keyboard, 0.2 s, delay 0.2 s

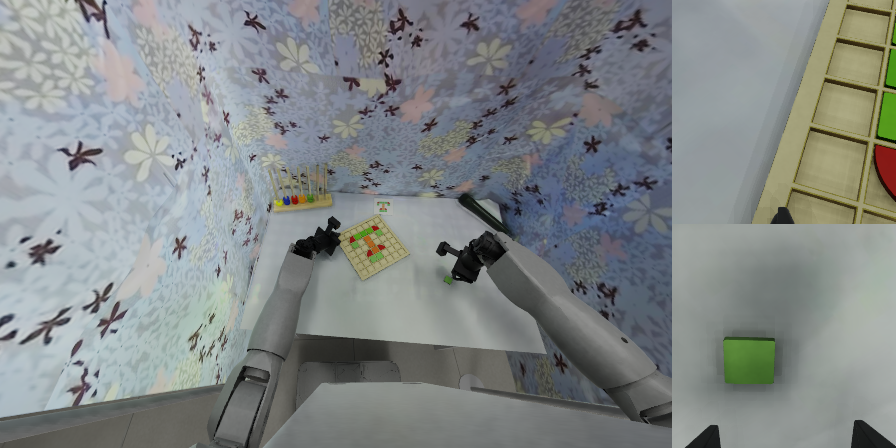R 428 763 282, 2 100 3, 56 -4 83, 49. L 8 805 452, 58 55 60, 71 1 -70, 0. Base. Camera 824, 0 85 53, 100 0 0

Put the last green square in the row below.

R> d4 f5 s3 k1 l1
